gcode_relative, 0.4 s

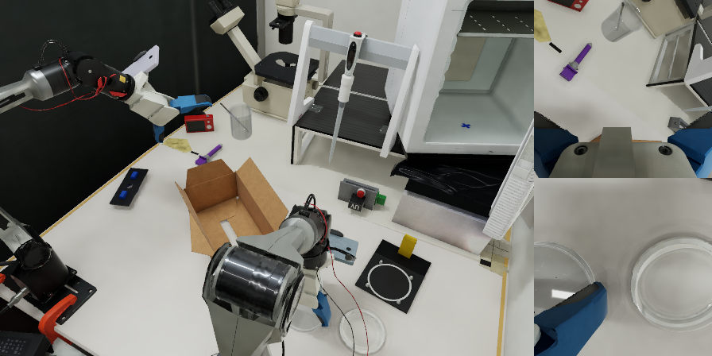R 202 -273 13, 3 0 -100, 14 -99 0, 85. L 425 163 220, 66 -24 -71, 41 -68 61, 45. Camera -208 -416 820, 63 35 -69, 48 -88 -1

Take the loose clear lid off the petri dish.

T1 G91 G1 X0.0 Y0.0 Z0.0 A0.0 B0.0 C0.0 S112.1
T2 G91 G1 X0.0 Y0.0 Z0.0 A0.0 B0.0 C0.0 S45.9
